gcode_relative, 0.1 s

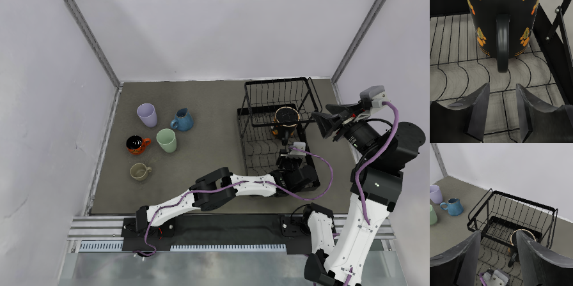R 226 -255 438, 87 49 1, 49 -87 1, 43. L 287 -250 76, 98 -9 -16, -9 -100 0, 32. Camera -154 20 962, 48 3 -88, 0 -100 -3

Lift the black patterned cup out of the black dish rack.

T1 G91 G1 X0.0 Y0.0 Z0.0 A0.0 B0.0 C0.0 S44.3
T2 G91 G1 X8.7 Y-1.9 Z2.9 A-0.5 B-1.1 C-0.3 S38.0
